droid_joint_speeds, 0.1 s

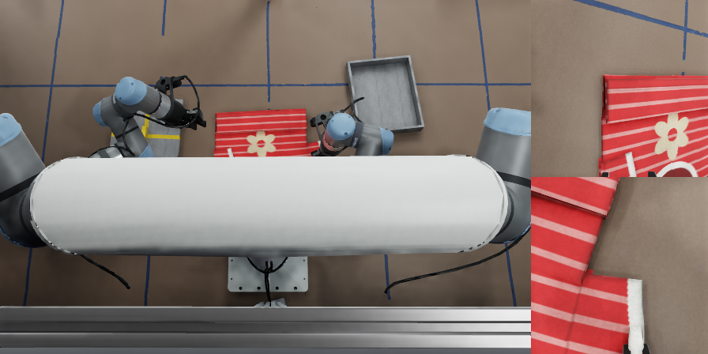R joints 22 -73 105 -79 104 53, 319 -209 20, 0 0 -100, 35 -94 0, 12. L joints -40 -101 -102 -139 -128 -81, 394 225 143, -1 -51 -86, 3 -86 51, 37. Camera -155 -6 1602, 25 1 -97, -1 -100 -1

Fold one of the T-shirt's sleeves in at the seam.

[0.22, 0.26, 0.09, -0.65, 0.51, -0.04, 1.00, 0.00, 0.00, 0.00, 0.00, 0.00, 0.00, 0.59]
